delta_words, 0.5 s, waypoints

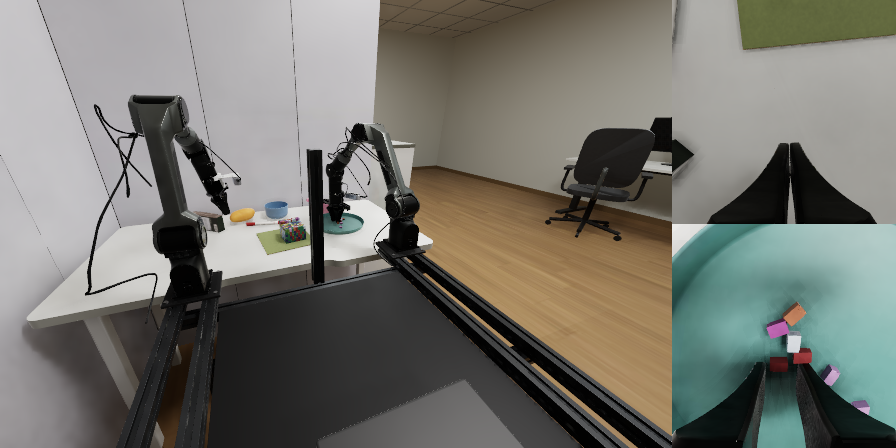R 2 426 1057, 2 100 -3, 70 -4 -72, 21. L -392 308 841, 24 97 9, 42 -2 -91, 0. Camera 442, 0 39 92, 100 0 0

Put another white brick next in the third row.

R left 1 up 9 away 2 tipaway 0 close 14 L right 0
